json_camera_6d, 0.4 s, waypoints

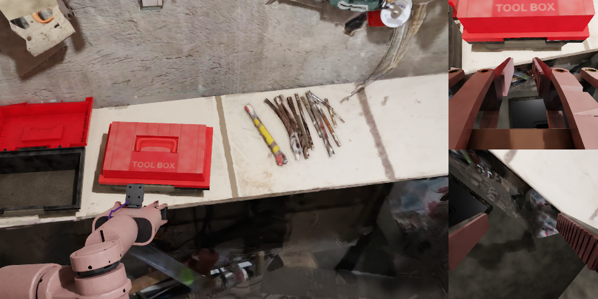R 452 57 848, 0 27 96, 72 -67 19, 81. L -141 104 884, 2 -5 100, 100 4 -1, 26. Camera 905, 0 -51 -86
{"right": {"position": [0.452, 0.057, 0.848], "rotation": [-0.696, -0.691, 0.196, 0.718, -0.670, 0.189], "gripper": 0.081}, "left": {"position": [-0.141, 0.104, 0.884], "rotation": [0.041, -0.998, -0.055, 0.999, 0.042, -0.014], "gripper": 0.026}}

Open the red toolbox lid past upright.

{"right": {"position": [0.451, 0.057, 0.848], "rotation": [-0.696, -0.690, 0.197, 0.718, -0.670, 0.189], "gripper": 0.081}, "left": {"position": [-0.140, 0.108, 0.904], "rotation": [0.029, -0.983, -0.184, 0.999, 0.033, -0.019], "gripper": 0.013}}
